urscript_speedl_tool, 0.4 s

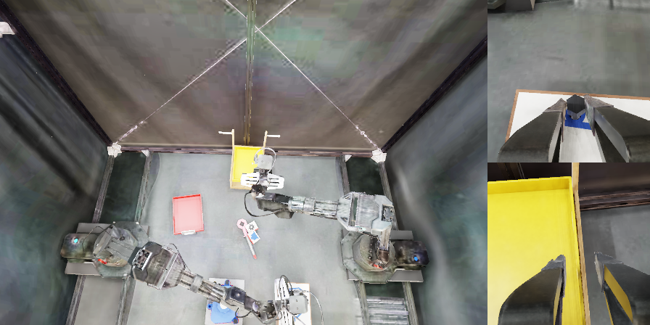R 84 994 458, 6 58 81, 100 -1 -7, 20. L 216 1047 0, 83 55 10, 11 1 -99, 12. Camera 1135, 1 90 44, 100 -1 0

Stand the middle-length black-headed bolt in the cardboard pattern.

speedl(in_tool([0.000, 0.000, 0.000, 0.00, 0.00, 0.00]), a=5) # right
rq_move(185) # right
speedl(in_tool([-0.023, 0.000, 0.015, 0.00, 0.00, 0.00]), a=5) # left
rq_move(255) # left
